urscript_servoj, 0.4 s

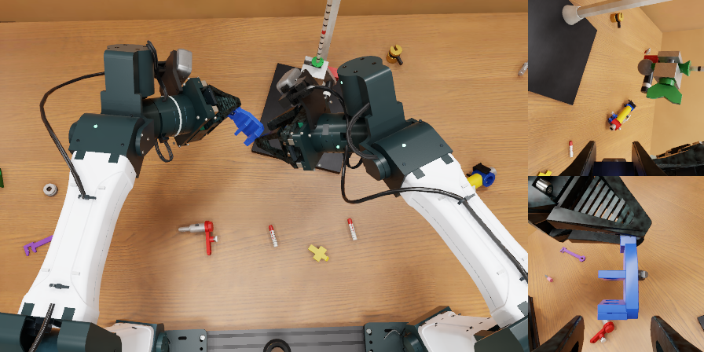R joints 26 87 75 -30 -41 -3, 321 25 284, 23 83 -50, 80 -46 -39, 44. L joints -8 87 78 -40 43 -42, 369 83 286, 39 -75 -54, 9 -55 83, 23. Camera 34 43 928, 32 -1 -95, -3 -100 0
servoj([0.4596, 1.5141, 1.3055, -0.5257, -0.7140, -0.0579]) # right
rq_move(135) # right
servoj([-0.1426, 1.5104, 1.3645, -0.6906, 0.7520, -0.7337]) # left
rq_move(191) # left

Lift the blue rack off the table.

servoj([0.4869, 1.5291, 1.2830, -0.4671, -0.6868, -0.0289]) # right
rq_move(138) # right
rq_move(255) # left
